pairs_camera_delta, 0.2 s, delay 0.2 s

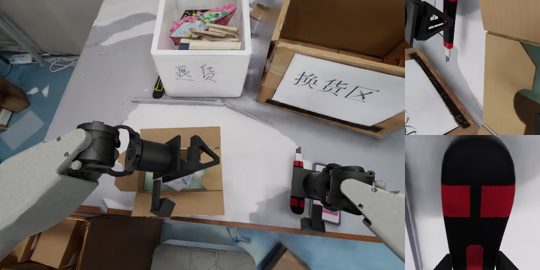R 266 132 536, 8 20 98, -98 -16 11, 31. L -1 66 430, 80 22 55, -59 31 74, 88. Camera 615, -5 -38 -92

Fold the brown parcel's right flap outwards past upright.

R: position x=+16 y=-8 z=-8 rotation rx=+0.7 ry=+0.7 rz=-0.3 grip=-6 | L: position x=-1 y=-2 z=+1 rotation rx=+0.0 ry=+0.0 rz=-0.2 grip=+2
